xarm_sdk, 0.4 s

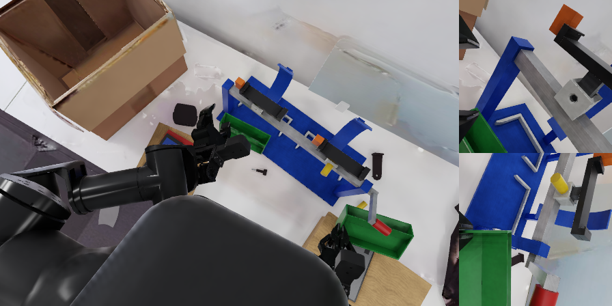R 253 -252 179, 83 6 -56, 17 -98 13, 3. L 381 176 169, 87 21 -45, -18 -71 -68, 68. Camera 159 20 966, 17 9 -98, 47 -88 0
right.set_servo_cartesian([253.3, -251.8, 179.3, 166.3, -55.1, 20.9])
right.set_gripper_position(24)
left.set_servo_cartesian([381.3, 175.5, 169.1, -123.5, -35.1, -55.5])
left.set_gripper_position(536)

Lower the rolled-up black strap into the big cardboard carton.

right.set_servo_cartesian([239.3, -197.6, 182.8, 167.9, -57.9, 14.8])
right.set_gripper_position(0)
left.set_servo_cartesian([380.8, 193.5, 156.4, -131.5, -37.1, -44.9])
left.set_gripper_position(589)
